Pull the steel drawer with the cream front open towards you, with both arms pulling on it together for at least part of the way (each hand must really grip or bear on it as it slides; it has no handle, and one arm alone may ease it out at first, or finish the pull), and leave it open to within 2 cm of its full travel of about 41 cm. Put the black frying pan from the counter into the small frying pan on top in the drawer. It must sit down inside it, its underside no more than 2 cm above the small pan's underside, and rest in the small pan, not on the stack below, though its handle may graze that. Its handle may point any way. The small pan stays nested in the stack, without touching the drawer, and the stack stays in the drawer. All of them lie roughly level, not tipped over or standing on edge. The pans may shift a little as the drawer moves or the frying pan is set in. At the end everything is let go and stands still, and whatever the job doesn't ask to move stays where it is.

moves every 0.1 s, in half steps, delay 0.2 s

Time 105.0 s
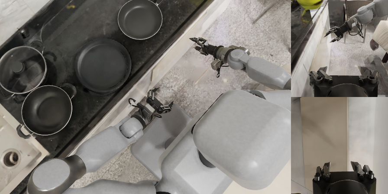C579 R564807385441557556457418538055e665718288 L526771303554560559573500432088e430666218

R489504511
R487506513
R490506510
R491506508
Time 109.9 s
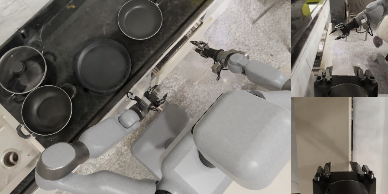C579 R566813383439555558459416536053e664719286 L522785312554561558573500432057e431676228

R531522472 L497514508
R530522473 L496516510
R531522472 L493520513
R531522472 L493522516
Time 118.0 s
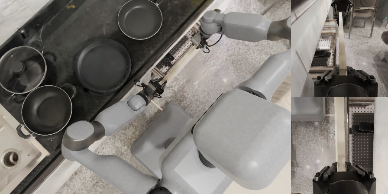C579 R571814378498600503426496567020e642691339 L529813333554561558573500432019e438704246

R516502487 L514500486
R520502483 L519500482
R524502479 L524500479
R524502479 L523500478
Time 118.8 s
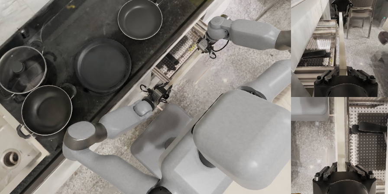C579 R579814372498600503426496567020e650695330 L536813326554561558573500432019e439706246

R523502480 L521500479
R526502478 L524500476
R520502483 L520500480
R521502482 L520500480
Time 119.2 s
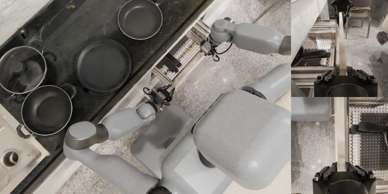C579 R582814368498600503426496567020e654697325 L540813323554561558573500432019e439707247

R523502480 L523500478
R526502478 L526500475
R521502482 L520500480
R521502482 L520500480
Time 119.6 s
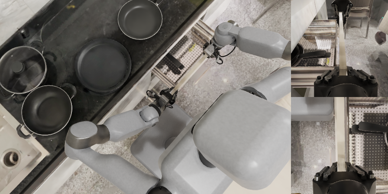C579 R586814365498600503426496567020e657698319 L544813319554561558573500432019e440708247

R523502480 L523500478
R526502478 L526500475
R519502485 L517500483
R519502485 L517500483
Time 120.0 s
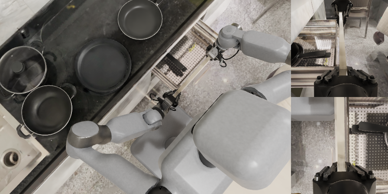C579 R590814361498600503426496567020e660698314 L548813316554561558573500432019e440710248

R521502482 L521500479
R521502482 L521500479
R520502483 L520500480500502500538
R523502480 L521500479500502500538
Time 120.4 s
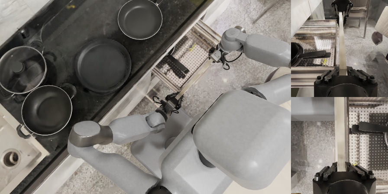C579 R593814358498600503426496567020e662699309 L551813313554561558573500432019e441712248

R523502480 L513496476500500500532
R520502483 L502494479500500500513
R519502485 L493490479
R520502483 L486486480
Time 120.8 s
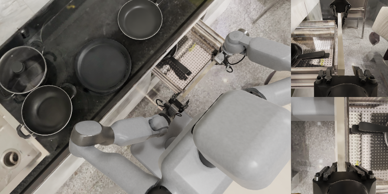C579 R597814355498600503426496567020e664698304 L555812308555560558573500431055e442713248

R514502489 L489490489
R514502489 L486490489
R519502485 L482488487
R519504485 L483490489e493480496
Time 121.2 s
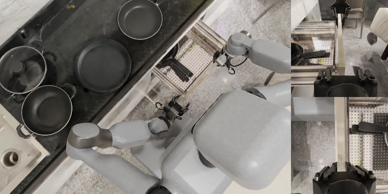C579 R599814353498600503426496567020e665698301 L554809304555560558572500431056e440711246

R520504483 L485490490e494480497
R524502479 L482488490
R527502476 L482488490
R527504476 L487494496
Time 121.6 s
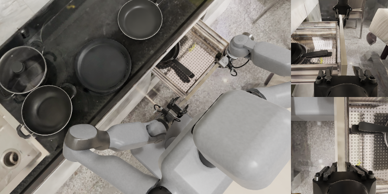C579 R601814351497600504426495567020e667697297 L552806301555560558572500431056e438708245

R527504476 L493500501
R528502475 L493500504
R527502476 L493500504
R527504476 L493502504
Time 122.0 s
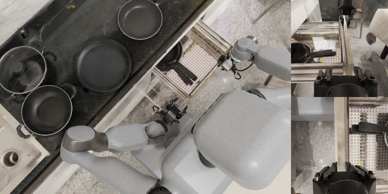C579 R605814347497600504426495567020e668696291 L551805300555560558572500431056e437706244

R527504476 L494502503
R530502473 L494502503
R531504475 L497502503
R526504478
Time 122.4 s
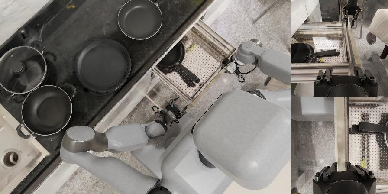C579 R609814343497600504426495567020e669694285 L550805300555560558572500431056e437706244

R526504478
R530504476
R533504473
R533504473
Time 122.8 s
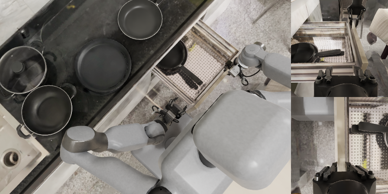C579 R613814340497600504426495567020e669692280 L550805300555560558573500431056e437706243

R531504475e499500459
R531504475e499502456
R530504473
R531504475
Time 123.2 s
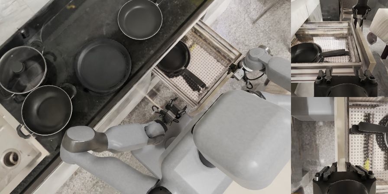C579 R618814336497600504426495567020e669691273 L550805300555560558573500431056e437706243

R533504473
R527504479e496502465
R528504478e495506460
R528504478
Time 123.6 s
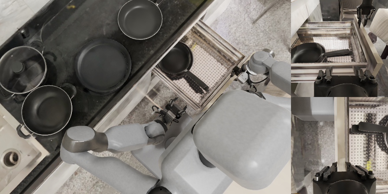C579 R622814332497600504426495567020e669690267 L550805300555560558573500431056e437706243

R530504476
R524504479
R524504479e493504465
R527504479e492508460
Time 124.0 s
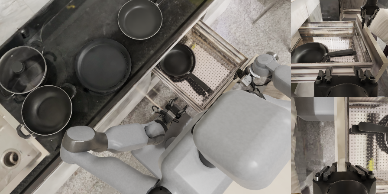C579 R625814328497600504426495567020e668690261 L550805300555560558573500431056e437706244

R526504480
R521504482
R521504482
R517504486e494504480
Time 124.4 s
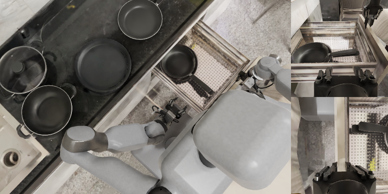C579 R628814326497600504426495567020e667690255 L550805300555560558573500431056e437706244

R513504490e497508486
R509504494499500499522
R507504496499500499522
R507502496499502499518
